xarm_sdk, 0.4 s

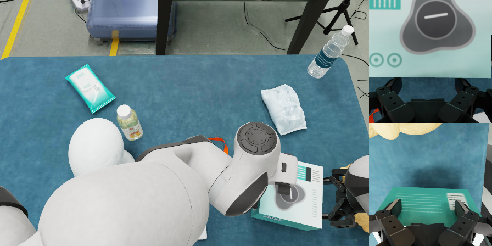R 315 -387 107, 8 32 -95, -98 21 -1, 85. L 349 -205 106, -5 -23 -97, -98 20 1, 85. Camera 198 -9 861, 40 1 -91, 3 -100 0
right.set_servo_cartesian([315.0, -387.1, 106.6, -179.2, 19.0, -101.8])
right.set_gripper_position(847)
left.set_servo_cartesian([349.0, -204.8, 105.8, 179.5, -13.4, -101.1])
left.set_gripper_position(849)

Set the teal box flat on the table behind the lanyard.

right.set_servo_cartesian([341.1, -347.3, 121.9, -180.1, 19.8, -100.6])
right.set_gripper_position(849)
left.set_servo_cartesian([370.9, -188.7, 127.0, 180.0, -13.7, -100.5])
